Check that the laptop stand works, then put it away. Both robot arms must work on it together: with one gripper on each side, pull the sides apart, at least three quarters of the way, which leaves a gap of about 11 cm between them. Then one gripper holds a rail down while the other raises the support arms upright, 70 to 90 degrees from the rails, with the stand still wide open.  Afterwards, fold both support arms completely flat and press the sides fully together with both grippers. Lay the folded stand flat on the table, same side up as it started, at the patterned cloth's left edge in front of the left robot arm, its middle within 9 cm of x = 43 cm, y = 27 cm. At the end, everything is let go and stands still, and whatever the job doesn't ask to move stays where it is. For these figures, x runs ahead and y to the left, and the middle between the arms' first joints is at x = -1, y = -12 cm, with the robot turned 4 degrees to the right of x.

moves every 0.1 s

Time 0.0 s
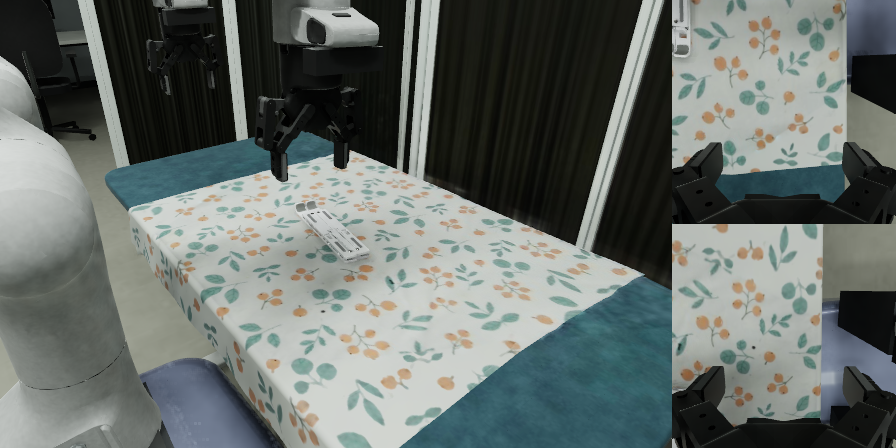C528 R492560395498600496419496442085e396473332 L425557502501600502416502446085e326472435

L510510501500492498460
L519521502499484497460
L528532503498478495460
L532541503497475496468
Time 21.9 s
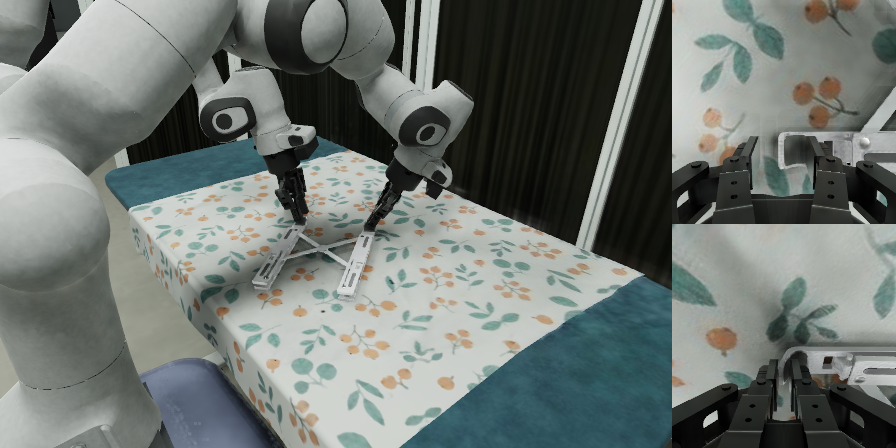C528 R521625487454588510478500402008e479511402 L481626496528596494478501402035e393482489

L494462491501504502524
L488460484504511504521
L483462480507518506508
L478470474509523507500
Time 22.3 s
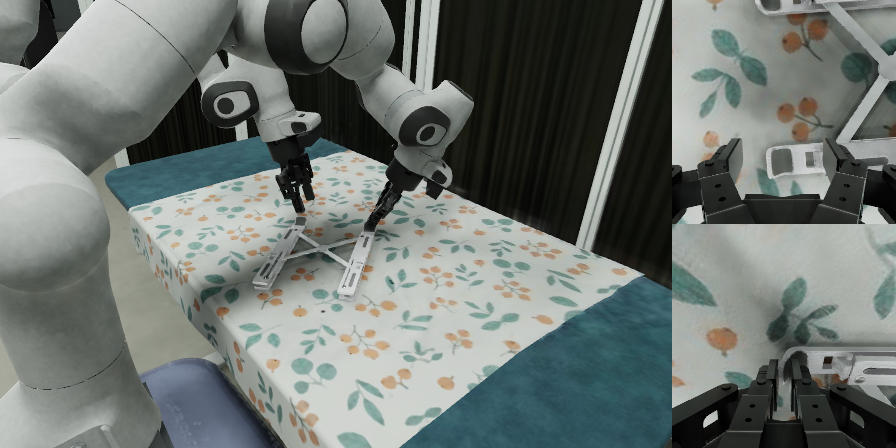C528 R521626487454588510478500402008e479512402 L483617491527596493468502405058e388478486

L474476470510525508500
L472483469510526508500
L471486470510527508500
L472489471511528508500
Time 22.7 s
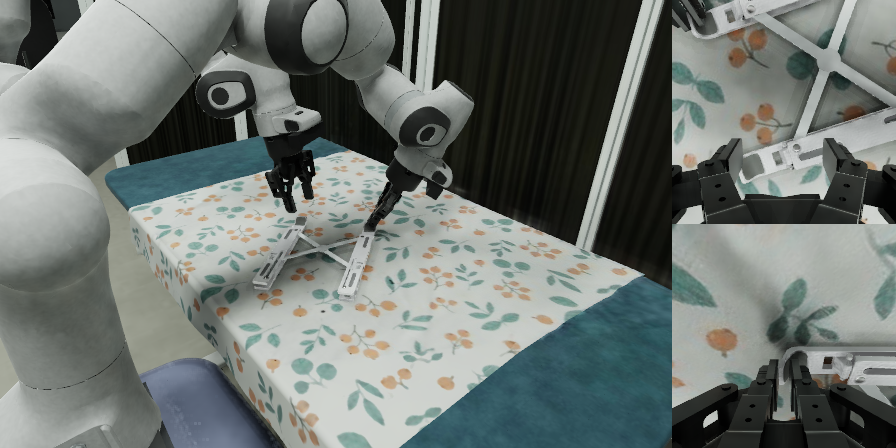C528 R521626487454588510478500402008e479512402 L481612481522597494446507416058e385474478

L472490471511528508500
L473492471512528508500
L474492471512528508500
L474494472512528508500
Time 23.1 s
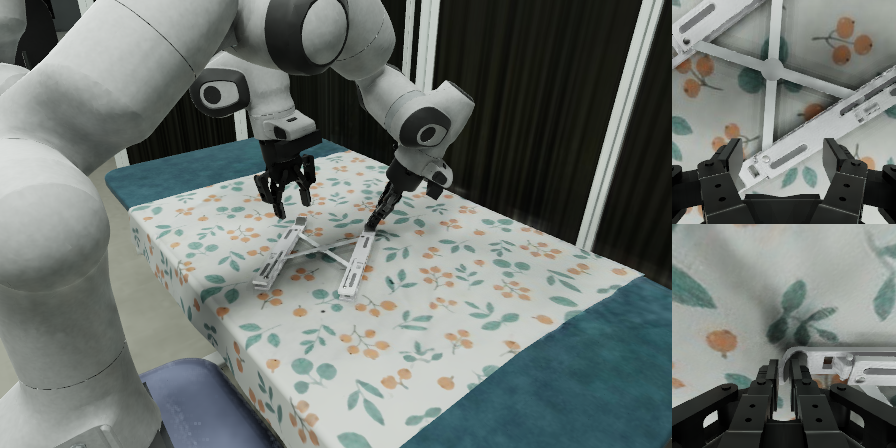C528 R521626487454588510478500402008e479512402 L478611470516599497426510433058e384472473

L474494473512528508500
L474496474512528507500
L475497474512528507500
L475499475513528507500
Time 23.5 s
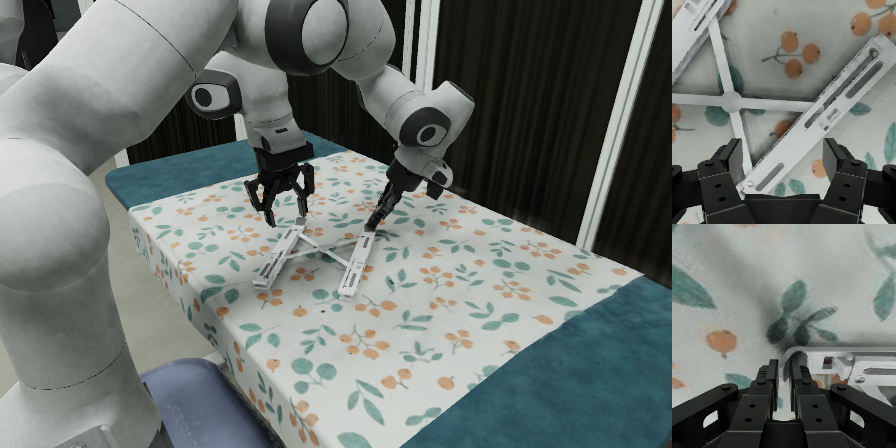C528 R521626487454588510478500402008e479512402 L476610459512599501411511456058e384471468

L475501476513528508500
L476503476513528508500
L477505477512528508500
L479510479512528507500
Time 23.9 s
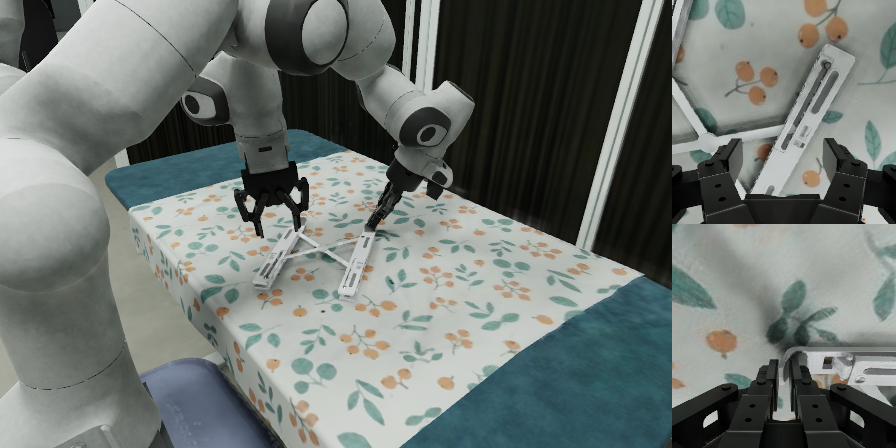C528 R521626487454588510478500402008e479512402 L472612450509599509402510482058e386471465

L481514480511528507500
L483521483510527508500
L485526487508524509500
L488525492506518508500
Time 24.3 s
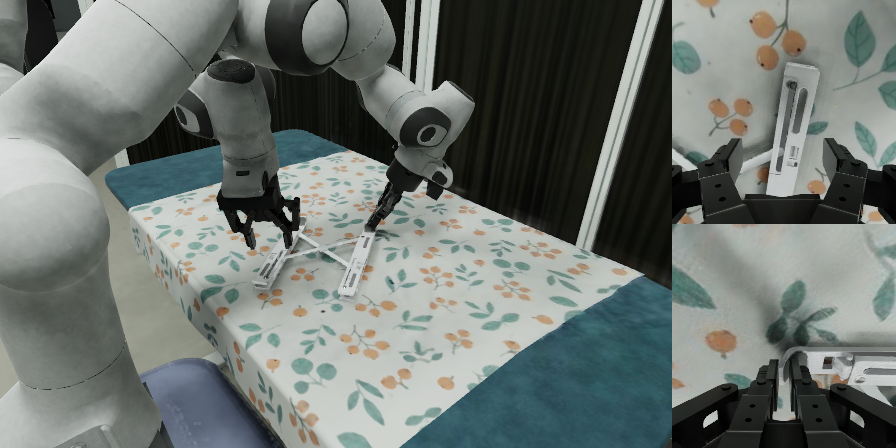C528 R521626486454588510478500402008e479512402 L469615444509598516401508507058e388472464

L492524496504512507500
L495521500503507505500
L496518503503504504500
L496516503503503504500
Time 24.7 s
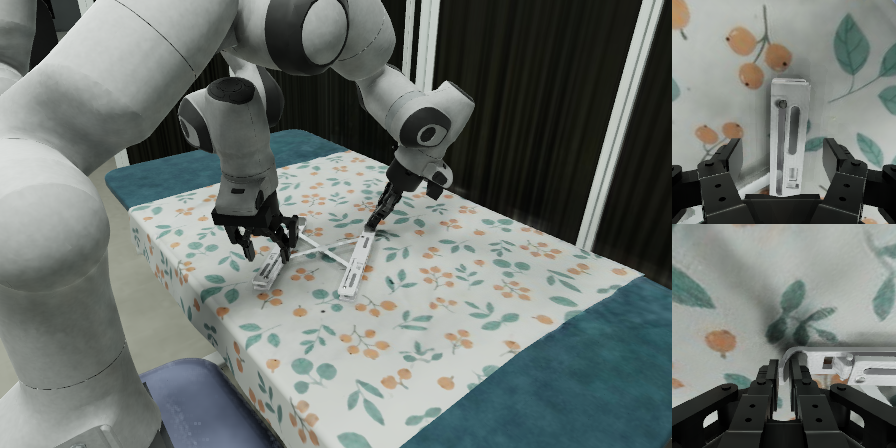C528 R521626486454588510478500402008e479512402 L468622442508598517402504519058e394475467

L496513503503502503500
L496512503503502503500
L496511503503502503500
L496511503503502503500
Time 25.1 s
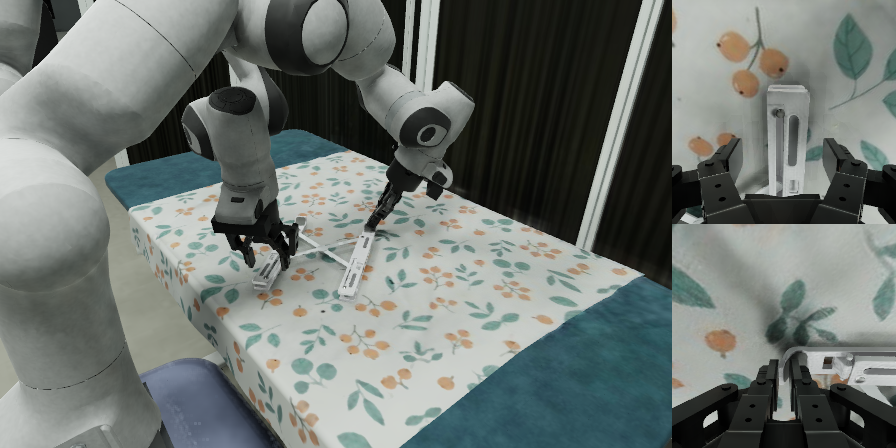C528 R521626486454588510478500402008e479512402 L468625441507598518402504521058e397477468

L497508503503501503500
L497505504503500503500
L497503504503500502500
L497501505503500502500
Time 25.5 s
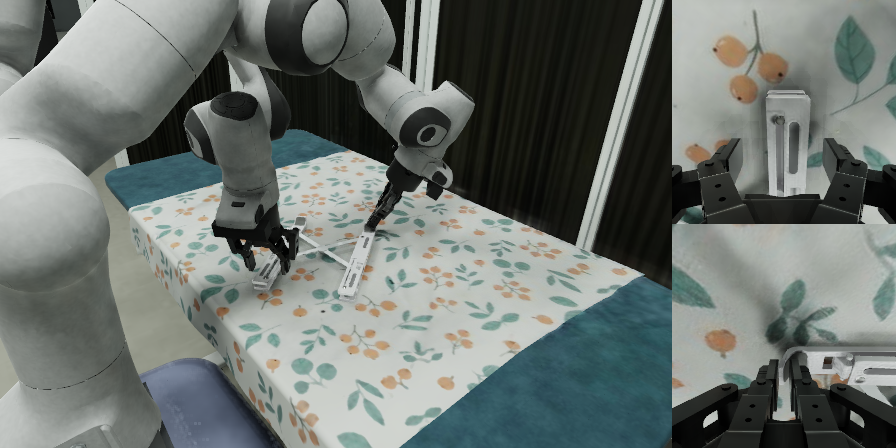C528 R521626486454588510478500402008e479512402 L468626441507598518402503522058e399479469

L496501505503500502500
L496500505503500502500
L497500504
L498500502
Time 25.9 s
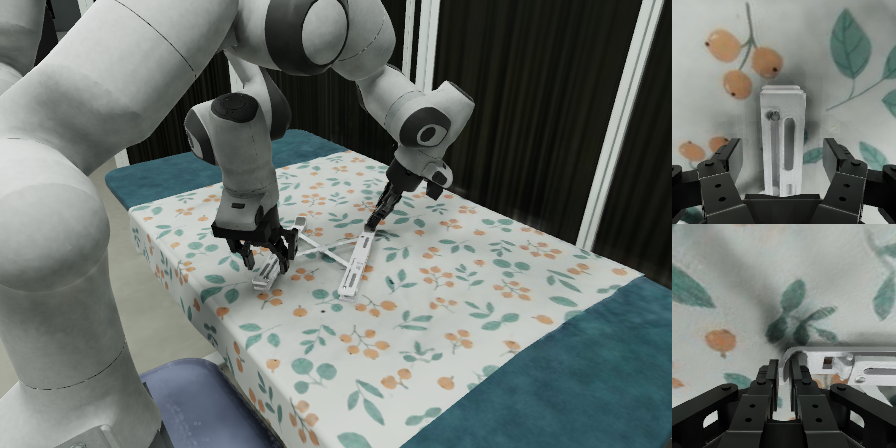C528 R521626486454588510478500402008e479512402 L467627442506598520402501522058e399479469

hold
hold
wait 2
L501499499499500500500
L502498499498499500500
